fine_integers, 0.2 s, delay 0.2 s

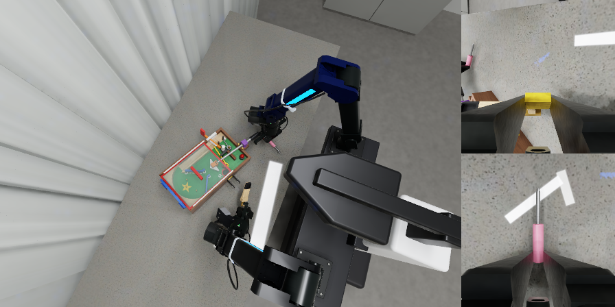R 271 -189 20, -15 9 -99, 49 87 1, 13. L 249 142 74, -10 -64 -76, -11 77 -63, 25. Camera 303 190 962, 11 -26 -96, -92 -39 0
27144,-18887,2010,-7535,-28796,-746,1251,24913,14234,7360,995,-28268,10191,2530

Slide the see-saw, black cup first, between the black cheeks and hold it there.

27126,-18896,1982,-7535,-28804,-745,0,23411,12259,8190,8206,-24510,7785,0
